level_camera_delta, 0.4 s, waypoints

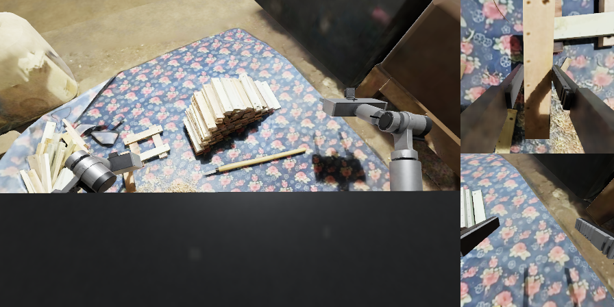R 395 675 511, 1 68 73, 100 -1 0, 92. L -376 766 260, -9 96 25, 95 1 30, 30. Base. Camera 842, 0 92 40, 100 0 0

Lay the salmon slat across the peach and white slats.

R500500500 L553507614499489500470 B500500500
